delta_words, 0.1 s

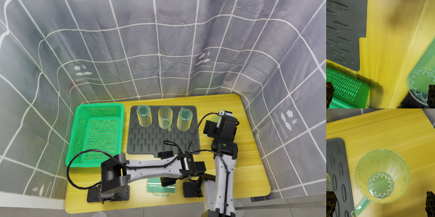R 264 820 364, 18 71 68, 97 0 -26, 90. L -9 876 184, -37 89 27, 12 34 -93, 94. Camera 992, 0 87 49, 100 0 0

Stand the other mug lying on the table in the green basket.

R right 5 down 27 away 15 tipaway 0 open 1 L right 0
